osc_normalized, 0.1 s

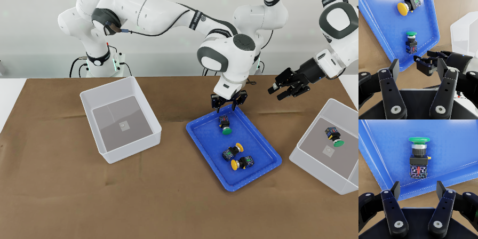R 440 201 83, -2 2 -100, 12 -99 -2, 64. L 486 348 229, 5 -64 -76, 5 -76 65, 61. Camera 1035 -26 874, -57 3 -82, 3 100 2

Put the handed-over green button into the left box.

[0.000, 0.001, -0.026, -0.001, 0.005, 0.000, -0.46, -0.001, -0.002, 0.001, 0.000, 0.000, 0.000, -0.41]
